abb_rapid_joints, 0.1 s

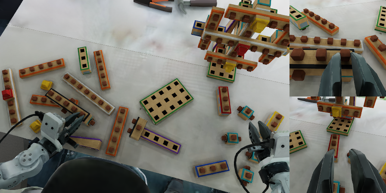R joints 23 -66 -21 -16 67 10 16, 296 -283 143, 91 28 -31, 30 -96 0, 21. L joints 34 94 -24 -31 -57 -38 18, 223 201 77, 89 -31 -34, -33 -94 1, 13. Camera 90 -33 687, 37 9 -92, 24 -97 0
T_ROB_R: MoveAbsJ [22.9,-66.2,-21.1,-15.9,66.7,10.2,16.0], vmax, fine, tool0;
T_ROB_R: g_MoveTo 21.0;
T_ROB_L: MoveAbsJ [34.3,93.7,-24.0,-30.9,-57.3,-38.3,18.0], vmax, fine, tool0;
T_ROB_L: g_MoveTo 13.3;

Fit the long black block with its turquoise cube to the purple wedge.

T_ROB_R: g_MoveTo 24.8;
T_ROB_L: MoveAbsJ [34.3,93.7,-24.0,-30.8,-57.2,-38.4,18.0], vmax, fine, tool0;
T_ROB_L: g_MoveTo 0.0;
